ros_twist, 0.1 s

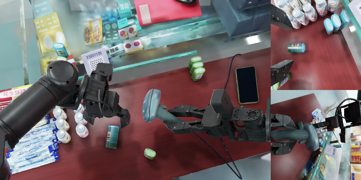R 357 -87 169, 37 72 -58, 78 -58 -23, 34. L 410 107 91, -17 6 -98, -36 -93 1, 92. Camera 161 73 1014, 35 -9 -93, -24 -97 0

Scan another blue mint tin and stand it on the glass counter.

right_twist: {linear: {x: -0.001, y: -0.002, z: -0.006}, angular: {x: 0.00, y: 0.00, z: 0.00}}
right_gripper: {position: 0.000}
left_twist: {linear: {x: -0.006, y: -0.007, z: -0.052}, angular: {x: 0.10, y: 0.12, z: 0.04}}
left_gripper: {position: 0.092}
